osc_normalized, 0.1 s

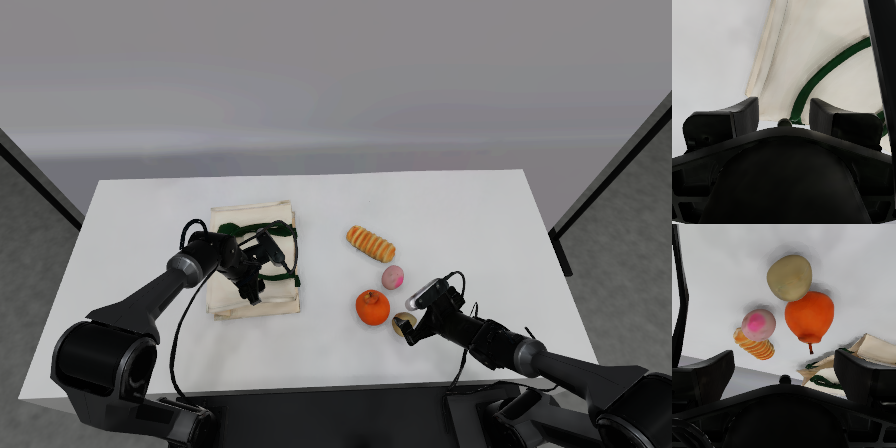R 229 -154 154, 57 36 -74, -57 82 -4, 99. L 293 208 172, 18 -12 -98, 90 43 11, 43. Camera -85 32 987, 54 -1 -84, -2 -100 0

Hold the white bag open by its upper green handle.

[0.016, 0.038, -0.046, -0.004, 0.018, 0.037, -1.00, 0.046, -0.025, -0.053, 0.029, 0.038, -0.082, 0.13]
